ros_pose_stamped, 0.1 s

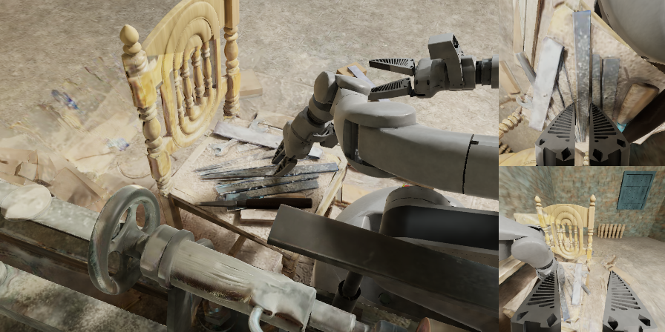R 338 -274 287, 93 -3 -36, -3 -100 1, 119. L 513 -137 30, 36 1 -93, -40 90 -14, 33. Camera 316 634 981, 22 -60 -77, -94 -34 0
right_pose: {position: {x: 0.3380, y: -0.2739, z: 0.2870}, orientation: {x: 0.826, y: -0.009, z: 0.564, w: 0.012}}
right_gripper: {position: 0.1192}
left_pose: {position: {x: 0.5132, y: -0.1373, z: 0.0301}, orientation: {x: -0.215, y: 0.959, z: -0.034, w: 0.183}}
left_gripper: {position: 0.0335}

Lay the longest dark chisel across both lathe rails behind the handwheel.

left_pose: {position: {x: 0.5132, y: -0.1371, z: 0.0261}, orientation: {x: -0.214, y: 0.959, z: -0.034, w: 0.184}}
